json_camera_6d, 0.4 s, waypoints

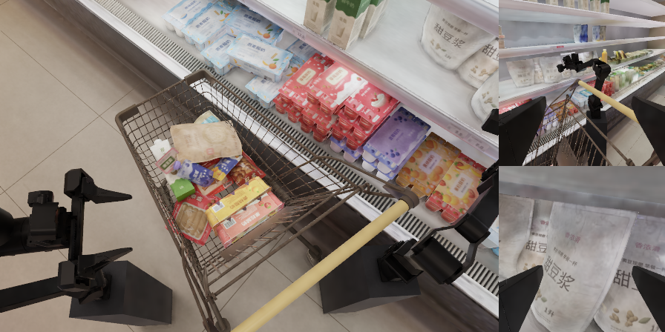R 677 -127 839, 53 -76 38, 84 41 -35, 86. L -201 92 574, 99 -11 7, 13 91 -38, 82. Camera 1206, 0 -44 -90
{"right": {"position": [0.677, -0.127, 0.839], "rotation": [-0.111, -0.502, -0.858, 0.841, 0.413, -0.350], "gripper": 0.086}, "left": {"position": [-0.201, 0.092, 0.574], "rotation": [0.022, -0.390, -0.921, 0.133, 0.914, -0.384], "gripper": 0.082}}

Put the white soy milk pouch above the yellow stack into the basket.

{"right": {"position": [0.695, -0.138, 0.844], "rotation": [-0.110, -0.506, -0.856, 0.847, 0.403, -0.346], "gripper": 0.086}, "left": {"position": [-0.199, 0.092, 0.575], "rotation": [0.035, -0.396, -0.918, 0.129, 0.912, -0.389], "gripper": 0.081}}
